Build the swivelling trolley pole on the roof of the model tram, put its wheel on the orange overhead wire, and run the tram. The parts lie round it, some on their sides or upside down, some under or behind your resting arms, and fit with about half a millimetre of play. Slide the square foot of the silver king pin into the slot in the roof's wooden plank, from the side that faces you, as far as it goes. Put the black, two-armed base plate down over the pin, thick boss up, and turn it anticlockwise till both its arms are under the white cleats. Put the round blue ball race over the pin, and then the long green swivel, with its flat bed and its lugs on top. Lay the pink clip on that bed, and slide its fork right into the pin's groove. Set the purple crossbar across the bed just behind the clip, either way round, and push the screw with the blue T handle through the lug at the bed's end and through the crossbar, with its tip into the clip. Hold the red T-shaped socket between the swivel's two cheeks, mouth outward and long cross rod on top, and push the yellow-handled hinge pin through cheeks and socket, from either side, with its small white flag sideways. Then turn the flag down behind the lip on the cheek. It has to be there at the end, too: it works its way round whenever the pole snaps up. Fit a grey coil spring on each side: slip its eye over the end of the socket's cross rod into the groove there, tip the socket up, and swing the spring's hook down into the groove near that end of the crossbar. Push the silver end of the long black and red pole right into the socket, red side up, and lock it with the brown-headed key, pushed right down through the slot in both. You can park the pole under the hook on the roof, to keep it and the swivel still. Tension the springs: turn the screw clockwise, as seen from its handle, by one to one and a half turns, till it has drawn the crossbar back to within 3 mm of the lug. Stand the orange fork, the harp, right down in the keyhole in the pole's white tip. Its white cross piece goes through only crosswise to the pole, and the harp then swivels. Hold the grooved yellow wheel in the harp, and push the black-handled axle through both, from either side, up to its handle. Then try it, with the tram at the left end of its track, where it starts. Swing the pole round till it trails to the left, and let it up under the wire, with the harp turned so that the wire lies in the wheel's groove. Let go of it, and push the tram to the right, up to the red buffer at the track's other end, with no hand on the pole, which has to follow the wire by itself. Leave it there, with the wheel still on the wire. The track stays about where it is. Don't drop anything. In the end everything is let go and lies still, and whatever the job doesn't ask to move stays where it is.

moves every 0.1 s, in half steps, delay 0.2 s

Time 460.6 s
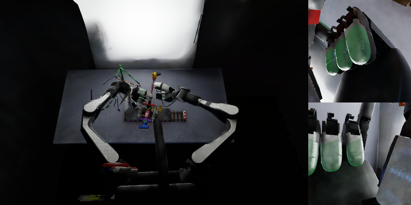C562 R506759418442487581498402483049 L498773404598497481507597522013

R509430475483534531522
R504468474489528535520
R503486477494526537514
R502498480499520544510
R499500478504512546507
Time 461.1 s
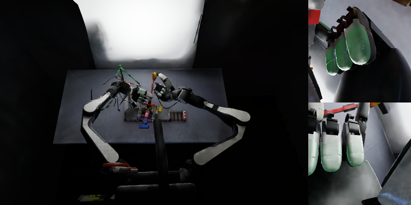C562 R508739414474486596525404493079 L498773404598497481507597522013

R501502482503502549505
R501500482503492547500
R503502486496490547500
R506502493498492527500
R506502499499498509500
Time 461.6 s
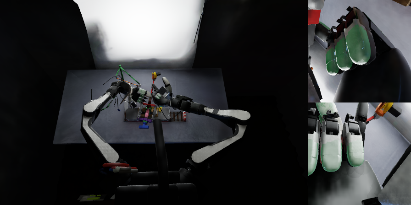C562 R507739410488481597559419492084 L498773404598497481507597522013

R505500502
hold
hold
hold
hold
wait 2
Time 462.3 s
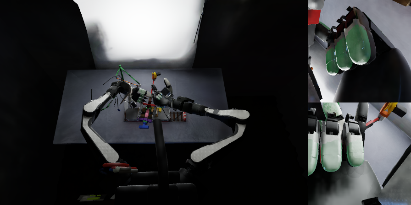C562 R508740409487481597568427494084 L498773404598497481507597522013

hold
R503502497492504506500
R505502491484508509500
R510504483482506510500
R510508472485502511500
R510508478508490494500
R509506485530480478500
